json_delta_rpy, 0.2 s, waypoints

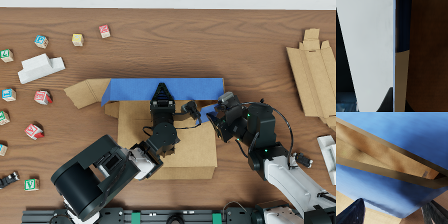R 312 -126 103, 66 49 -57, 59 -81 -1, 55. L 364 40 165, 100 3 -3, -3 0 -100, 2. Camera 40 41 903, 32 -2 -95, 0 -100 2

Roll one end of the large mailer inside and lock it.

{"right": {"position": {"x": 14.9, "y": -7.9, "z": -2.8}, "rotation": {"roll": 0.4, "pitch": 0.5, "yaw": -18.7}, "grip": 0.53}, "left": {"position": {"x": 0.0, "y": -1.9, "z": 1.0}, "rotation": {"roll": 0.0, "pitch": -0.1, "yaw": -1.2}, "grip": 0.00}}
